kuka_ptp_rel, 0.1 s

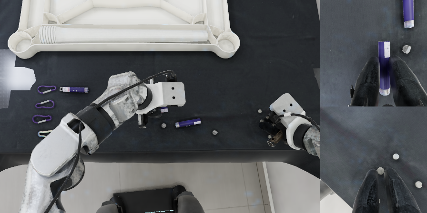R joints -36 -91 54 12 68 9 31, 269 -295 33, 47 33 -82, 57 -82 -1, 7. L joints -93 19 -78 42 -30 35 -54, 326 -40 36, -3 -36 -93, -100 3 2, 12. Camera 149 -8 719, 26 -5 -96, -11 -99 3

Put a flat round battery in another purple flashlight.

R: PTP_REL {A1 0.00, A2 0.01, A3 -0.01, A4 0.06, A5 0.00, A6 0.00, A7 0.03}
R: GRIP(4.1)
L: PTP_REL {A1 0.13, A2 0.34, A3 0.22, A4 -0.63, A5 -0.26, A6 0.16, A7 0.13}
L: GRIP(0.0)
